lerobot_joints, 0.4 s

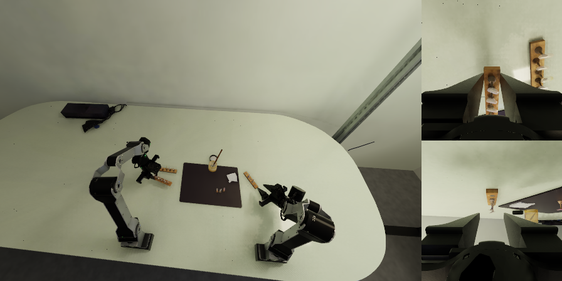R joints -25 91 14 29 -47 -39, 287 -282 55, 71 48 -52, -56 83 0, 37. L joints 6 106 65 -54 9 114, 299 296 55, -6 -17 -98, 95 -30 0, 21. Camera -104 -19 905, 63 3 -78, 8 -100 3
{"right_j1.pos": -24.6, "right_j2.pos": 91.1, "right_j3.pos": 13.5, "right_j4.pos": 29.2, "right_j5.pos": -47.4, "right_j6.pos": -39.5, "right_grip.pos": 43, "left_j1.pos": 6.3, "left_j2.pos": 105.6, "left_j3.pos": 65.3, "left_j4.pos": -54.2, "left_j5.pos": 9.0, "left_j6.pos": 113.6, "left_grip.pos": 24}

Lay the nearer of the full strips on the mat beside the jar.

{"right_j1.pos": -16.7, "right_j2.pos": 94.2, "right_j3.pos": 17.4, "right_j4.pos": 27.7, "right_j5.pos": -47.8, "right_j6.pos": -40.5, "right_grip.pos": 43, "left_j1.pos": -1.4, "left_j2.pos": 105.8, "left_j3.pos": 65.5, "left_j4.pos": -52.7, "left_j5.pos": 9.5, "left_j6.pos": 102.7, "left_grip.pos": 0}
